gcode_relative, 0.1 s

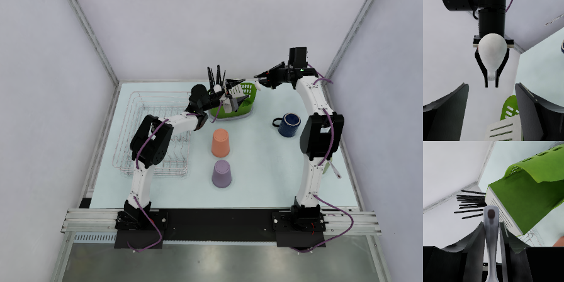R 556 -171 222, 62 53 -58, -50 -30 -81, 16. L 461 -102 261, 21 -96 19, -55 -28 -79, 60. Camera -188 7 960, 50 3 -86, 1 -100 -2

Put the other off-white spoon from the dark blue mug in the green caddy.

T1 G91 G1 X0.0 Y0.0 Z0.0 A-0.2 B-0.1 C-0.1 S0.0
T2 G91 G1 X-0.6 Y-0.6 Z0.6 A0.0 B0.0 C-0.1 S61.5
